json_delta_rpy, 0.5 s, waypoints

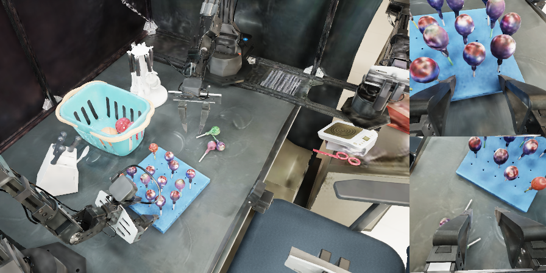R -94 -56 97, -24 59 -77, 92 39 1, 32. L -90 189 24, -25 -78 -57, -95 31 -2, 63. Camera -426 516 782, 31 -60 -73, -89 -46 1

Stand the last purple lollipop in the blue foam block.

{"right": {"position": {"x": 0.8, "y": -41.9, "z": 0.9}, "rotation": {"roll": -25.3, "pitch": -10.5, "yaw": 35.6}, "grip": 0.50}, "left": {"position": {"x": 5.2, "y": 7.1, "z": -10.8}, "rotation": {"roll": 2.4, "pitch": -0.5, "yaw": 0.7}}}
